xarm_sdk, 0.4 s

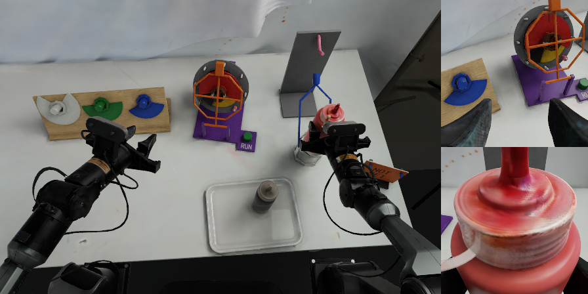R 362 -284 186, 91 3 -40, 3 -100 0, 67. L 298 166 278, 78 -36 -51, -42 -91 0, 45. Camera -5 -8 871, 42 0 -91, -2 -100 -1
right.set_servo_cartesian([362.0, -283.7, 186.5, 179.7, -66.2, 2.3])
right.set_gripper_position(573)
left.set_servo_cartesian([297.9, 166.0, 278.3, -180.0, -59.3, -25.0])
left.set_gripper_position(387)

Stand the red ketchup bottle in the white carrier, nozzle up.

right.set_servo_cartesian([362.4, -283.5, 173.8, 180.1, -66.4, 1.9])
right.set_gripper_position(429)
left.set_servo_cartesian([297.8, 166.0, 278.0, -179.8, -59.3, -25.0])
left.set_gripper_position(392)
